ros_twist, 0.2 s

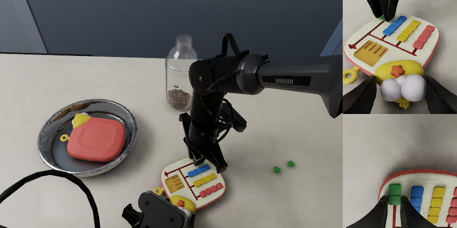R 302 -68 32, -5 2 -100, -88 -47 4, 13. L 175 -24 25, 74 -44 -51, -51 -86 1, 55. Camera 0 7 509, 68 -2 -73, 3 -100 4

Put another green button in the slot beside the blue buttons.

right_twist: {linear: {x: 0.003, y: 0.006, z: 0.005}, angular: {x: 0.00, y: 0.03, z: -0.01}}
right_gripper: {position: 0.028}
left_twist: {linear: {x: 0.000, y: 0.000, z: 0.000}, angular: {x: 0.00, y: 0.00, z: 0.00}}
left_gripper: {position: 0.014}
